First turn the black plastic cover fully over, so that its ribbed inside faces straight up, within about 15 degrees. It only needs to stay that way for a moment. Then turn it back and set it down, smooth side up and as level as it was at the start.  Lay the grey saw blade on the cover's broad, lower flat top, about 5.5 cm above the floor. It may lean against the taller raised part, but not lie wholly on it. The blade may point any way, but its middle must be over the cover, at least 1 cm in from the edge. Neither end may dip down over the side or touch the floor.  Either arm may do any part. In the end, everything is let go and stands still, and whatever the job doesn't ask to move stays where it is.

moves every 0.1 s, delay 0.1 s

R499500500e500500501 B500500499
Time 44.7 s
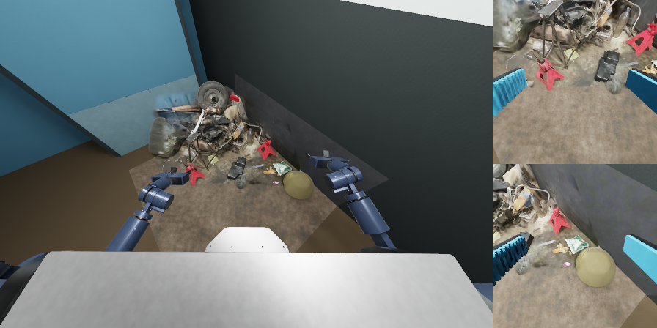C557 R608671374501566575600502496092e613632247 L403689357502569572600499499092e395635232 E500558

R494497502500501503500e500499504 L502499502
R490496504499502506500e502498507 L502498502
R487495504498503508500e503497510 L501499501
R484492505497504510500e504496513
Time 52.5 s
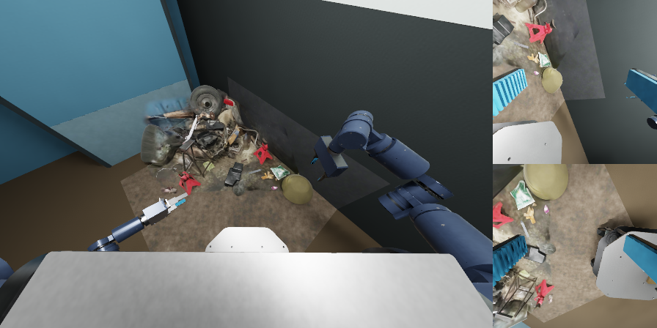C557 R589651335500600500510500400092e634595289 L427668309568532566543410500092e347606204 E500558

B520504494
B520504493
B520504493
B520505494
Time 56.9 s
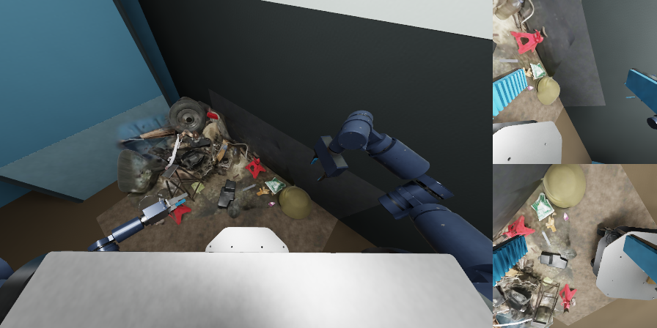C557 R589651335500600500510500400092e634595289 L427668309568532566543410500092e347606204 E500558

B520505494
B520505494
B520505493
B520504494
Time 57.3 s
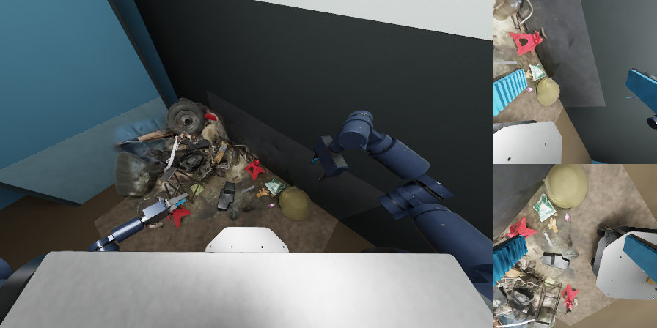C557 R589651335500600500510500400092e634595289 L427668309568532566543410500092e347606204 E500558

B520504493
B519504494
B520504494
B520504494
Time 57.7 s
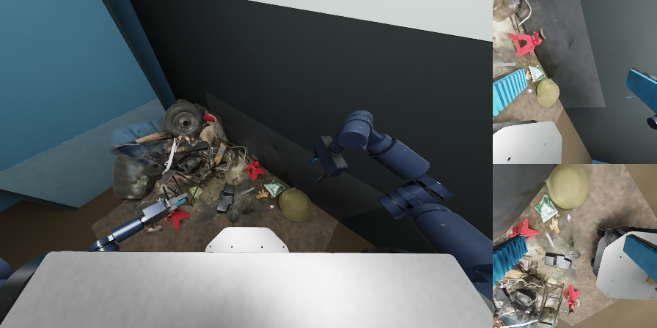C557 R589651335500600500510500400092e634595289 L427668309568532566543410500092e347606204 E500558

B520504493
B520504493
B520504493
B519504493
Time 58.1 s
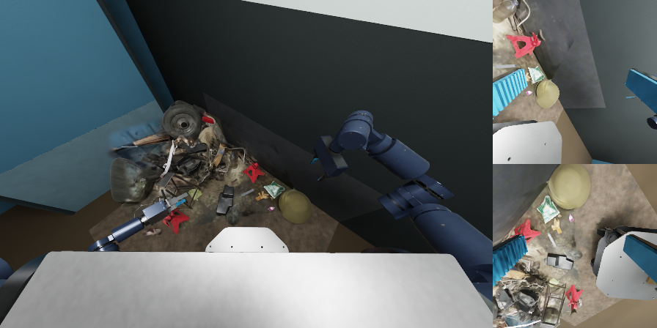C557 R589651335500600500510500400092e634595289 L427668309568532566543410500092e347606204 E500558

B519503494
B519503494
B520503494
B520503494
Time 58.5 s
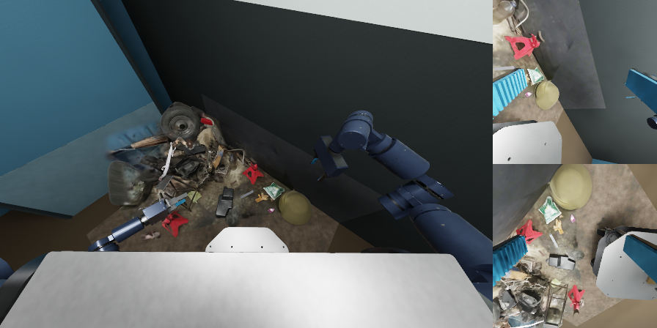C557 R589651335500600500510500400092e634595289 L427668309568532566543410500092e347606204 E500558

B520503494
B520503493
B520502493
B520502494
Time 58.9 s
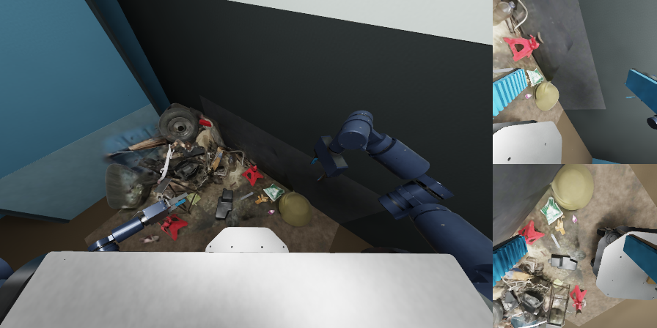C557 R589651335500600500510500400092e634595289 L427668309568532566543410500092e347606204 E500558

B520502494
B520502494
B520502494
B520502494
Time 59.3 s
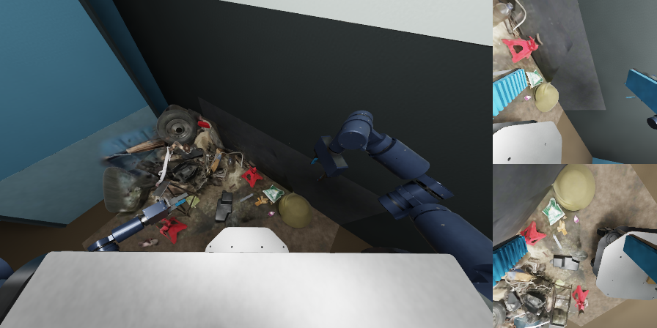C557 R589651335500600500510500400092e634595289 L427668309568532566543410500092e347606204 E500558

B520502493
B521502493
B521502493
B521502494
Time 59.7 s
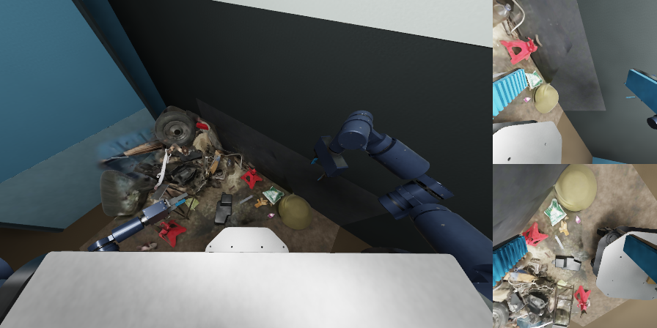C557 R589651335500600500510500400092e634595289 L427668309568532566543410500092e347606204 E500558

B520502494
B520502494
B520502494
B515501495
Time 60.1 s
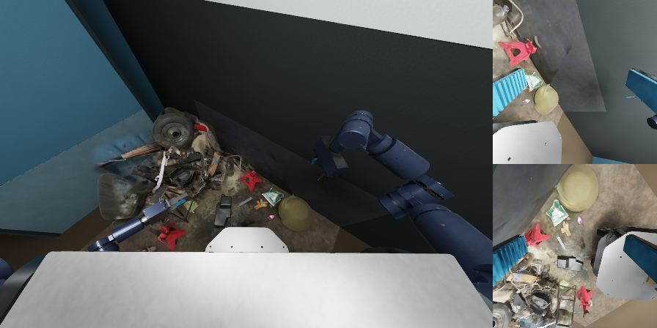C557 R589651335500600500510500400092e634595289 L427668309568532566543410500092e347606204 E500558

B510501497
B506500498
hold
hold
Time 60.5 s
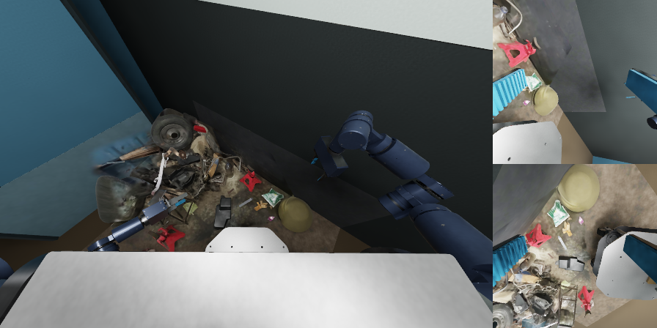C557 R589651335500600500510500400092e634595289 L427668309568532566543410500092e347606204 E500558

hold
R500507500e500507500 L500507500e501507499
R500514500e500514500 L500515500e501514499
R500516500e501518502 L500516500e499519499
R500518500e501520502 L500518500e498521499
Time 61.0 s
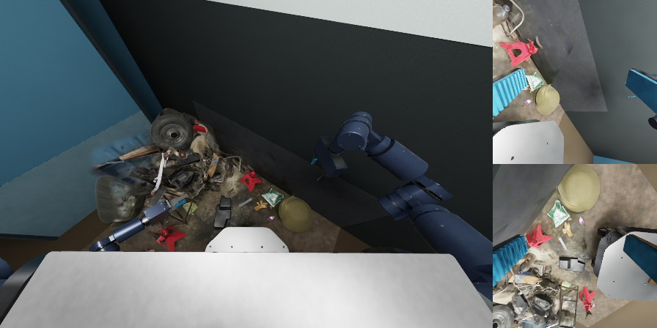C557 R589652335500600500509500400092e634596289 L427669308568532566543410500092e347606204 E500558

R500519500e501519501 L500519500e499519499
R500518500e500518500 L500519500e500518500
R500517500e501519501 L500516500e498519499
R500519500e501520502 L500518500e498520499
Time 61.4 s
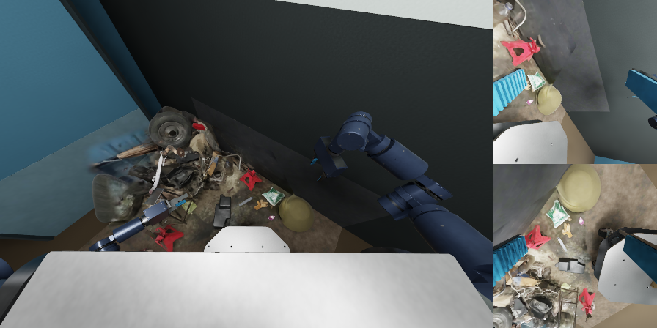C557 R589652335500600500509500400092e634596289 L427669308568532566543410500092e347606204 E500558

R500519500e501519501 L500519500e499519499
R500517500e501519502 L500516500e498520499
R500518500e501520502 L500518500e498521499
R500518500e501519501 L500519500e499520500
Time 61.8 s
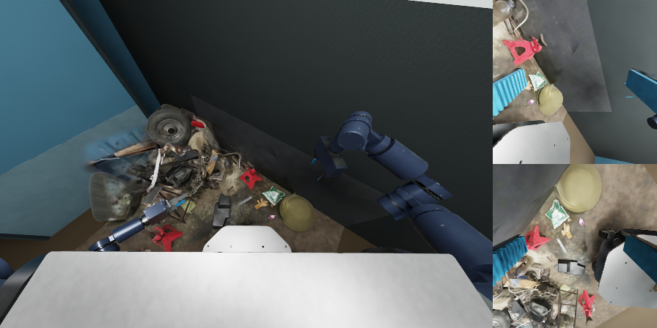C557 R589651335500600500510500400092e634596289 L427668308568532566543410500092e347606204 E500558

R500518500e501518500 L500519500e499518500
R500518500e502519502 L500517500e498519499
R500519500e501520502 L500518500e498521499
R500518500e501519501 L500519500e499520499
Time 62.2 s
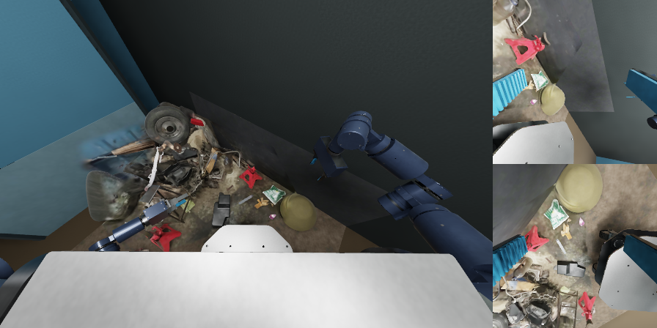C557 R589651335500600500510500400092e634595289 L427668308568532566543410500092e347606204 E500558

R500518500e500519500 L500518500e500518500
R500517500e501519501 L500516500e498519499
R500519500e502520502 L500519500e498521499
R500518500e501519501 L500519500e499520500
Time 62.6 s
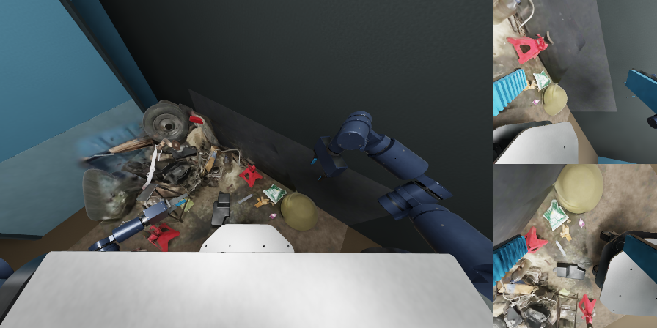C557 R589652335501600500510500400092e634596289 L427669308568532566543410500092e347606204 E500558

R500517500e502519502 L501516501e498520499
R500519500e502521502 L500518500e498521499
R500519500e501520501 L500519500e499520499
R500518500e501519500 L500519500e499518500
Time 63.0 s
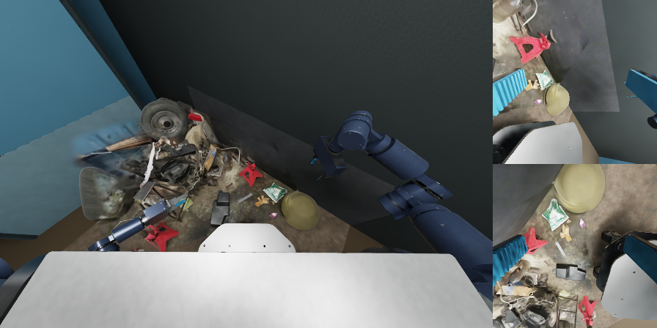C557 R589651336500600500510500400092e634596289 L427669308568532566543410500092e347606204 E500558

R501517500e502519501 L500516500e498519499
R500518500e502520502 L500518500e498521498
R500518500e501519501 L500519500e499519499
R500518499e502519502 L500517500e497520499
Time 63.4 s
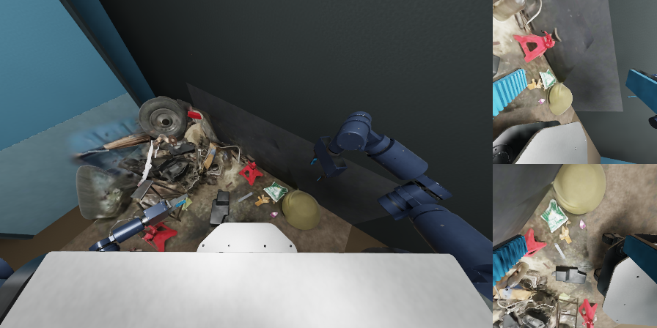C557 R589652335501600500510500400092e634596289 L427670308568533565543410500092e347606204 E500558

R500519500e502521502 L500519500e497521499
R500518500e501520501 L500519500e499520499
R501517500e502519502 L500516501e497520499
R500519500e502521503 L500518500e497522498
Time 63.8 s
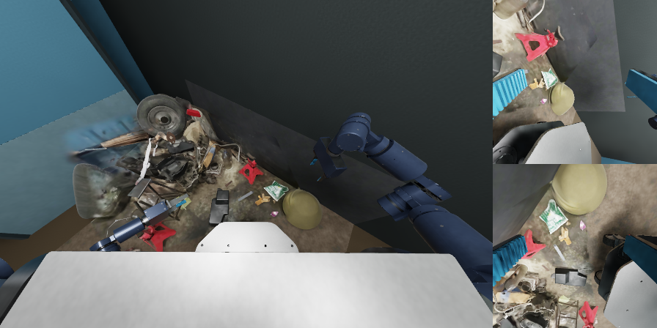C557 R589652335501600500510500400092e634596288 L427670308568532566543410500092e347606205 E500558

R500519500e501520502 L500519499e498520499
R500518500e500519500 L500519500e499519499
R500517500e501519502 L500516500e498519499
R500518501e501520502 L500518500e498521499
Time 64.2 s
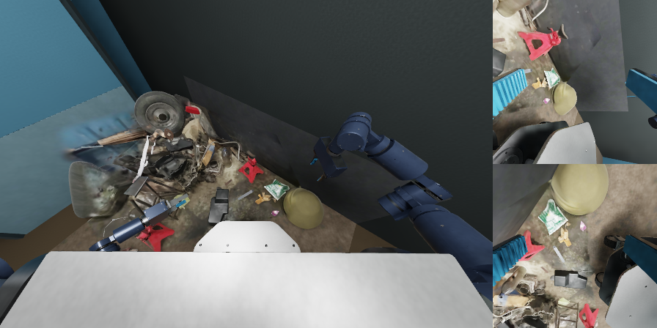C557 R589652335501600500510500400092e634596289 L427669308568532566543410500092e347606204 E500558

R500518500e501519501 L500519500e499520499
R500518500e501518500 L500518500e500518500
R500518499e502519501 L500517500e498519499
R500519500e501520501 L500519500e498521499
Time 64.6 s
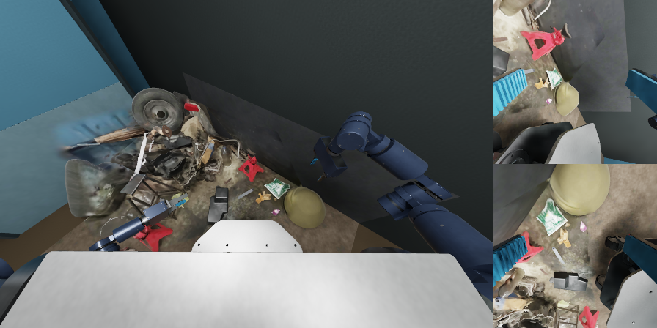C557 R589652335500600500510500400092e634596289 L427669308568532566543410500092e347606204 E500558

R500518500e501519501 L500519500e499519500
R500517500e502519502 L500516501e498520499
R500519500e501521502 L500518500e498521499
R500519500e501520501 L500519500e499520499
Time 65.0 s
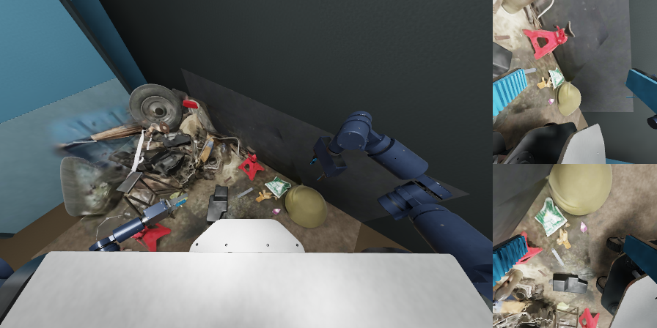C557 R589651335500600500510500400092e634596289 L427669308568532566543410500092e347606204 E500558

R500518500e501518500 L500518500e499519500
R500517500e501519502 L500516501e498519499
R500519500e501521501 L500519500e498521499
R500519500e501519501 L500519500e499519499
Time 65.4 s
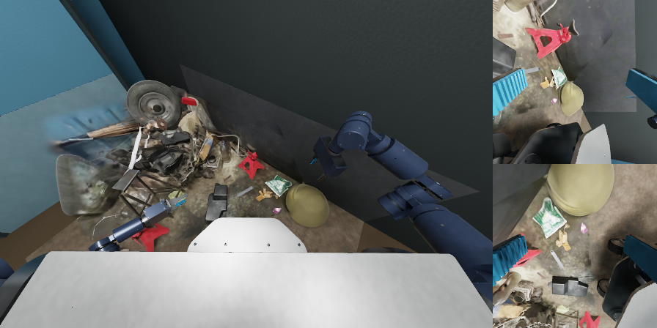C557 R589652336500600500510500400092e634596289 L427669308568532566543410500092e347607204 E500558

R500518499e502519502 L500516500e497520499
R500518500e502520502 L500518500e497521499
R500518500e501519501 L500519500e499520499
R500518500e501519500 L500519500e500519499
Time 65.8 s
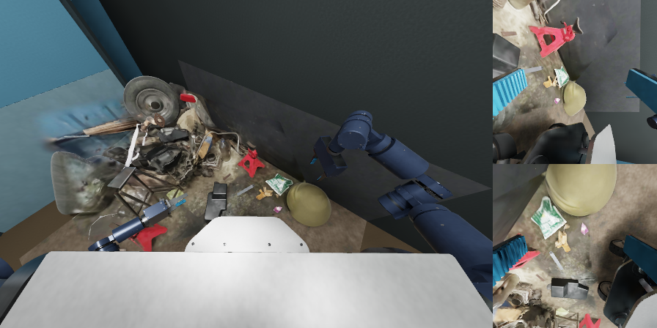C557 R588651336500600500510500400092e634595289 L427668308568532566543410500092e347606204 E500558

R500517500e501519501 L500516500e498519499
R500519500e501520502 L500518500e498520499
R500519500e501519500 L500519500e499519499
R500511500e502513502 L500511500e498514499
